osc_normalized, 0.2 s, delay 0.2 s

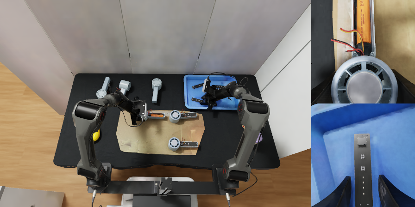R 429 -245 16, 14 49 -86, 96 -28 0, 30. L 323 109 32, 0 -51 -86, -100 2 -1, 59. Camera -110 30 1013, 46 1 -89, 2 -100 0

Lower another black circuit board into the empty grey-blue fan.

[0.000, 0.000, 0.000, 0.000, 0.000, 0.000, 0.73, 0.000, 0.000, 0.000, 0.000, 0.000, 0.000, 0.64]
